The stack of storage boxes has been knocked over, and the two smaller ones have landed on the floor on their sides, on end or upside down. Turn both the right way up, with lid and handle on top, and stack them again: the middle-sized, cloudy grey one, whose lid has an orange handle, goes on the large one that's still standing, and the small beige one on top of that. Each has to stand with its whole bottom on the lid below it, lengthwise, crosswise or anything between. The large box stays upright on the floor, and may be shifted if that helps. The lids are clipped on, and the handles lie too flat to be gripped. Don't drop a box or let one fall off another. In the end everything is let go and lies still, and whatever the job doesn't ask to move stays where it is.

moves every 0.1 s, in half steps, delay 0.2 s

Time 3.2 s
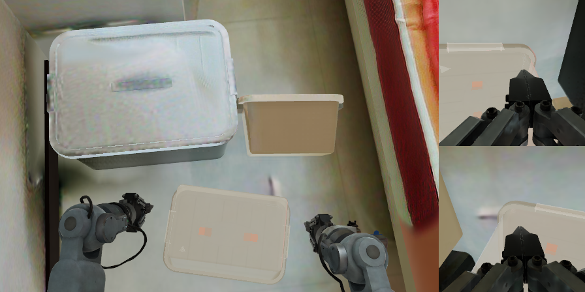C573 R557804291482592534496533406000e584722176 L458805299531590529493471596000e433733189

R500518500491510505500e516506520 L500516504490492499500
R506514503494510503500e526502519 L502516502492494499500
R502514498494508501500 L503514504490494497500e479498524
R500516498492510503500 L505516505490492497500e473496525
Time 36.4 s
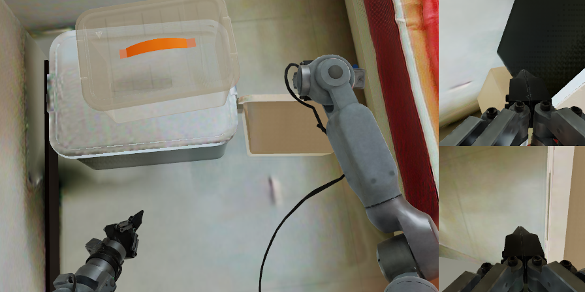C573 R553778378497591541501541409000e587721263 L457782293529563572456442569000e428713153

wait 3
R499528506496504501500 L505504505
R499556512491506505500 L509506507498500502500
R495562505491508507500 L515510510496502501500
R500554500493510507500 L523510513496504500500
R498532480495510505500 L521510513496504500500
R501514460498510504500 L517510510
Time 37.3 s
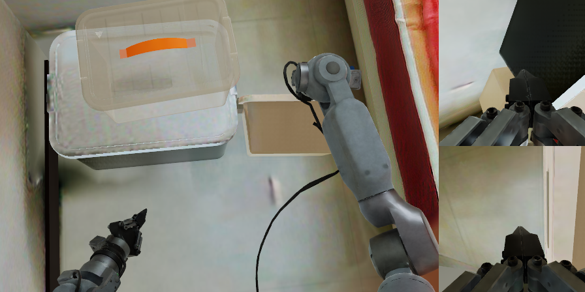C573 R552787379496593537496537407000e584721264 L459784294529565570457443570000e428715155

R499506445500508502500 L515508510496502498500
R501504442500508500500 L515508508
R498506433498506502500 L517508512496504498500
R495508427498506502500 L521514511496506498500
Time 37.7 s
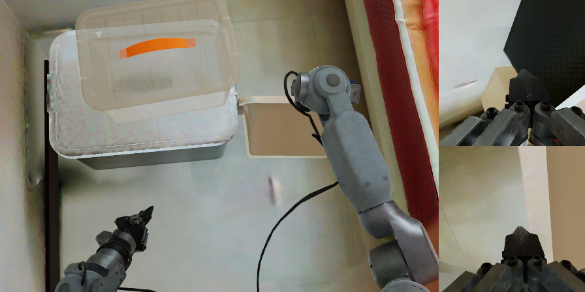C573 R553789373497593537488536408000e585724259 L462786296531566568458445573000e428718159

R496510421498508502500 L522514517496506498500
R492508418498508502500 L526516515495508495500
R495508443 L519510512496504498500
R491506442e490518450 L517510512496506498500
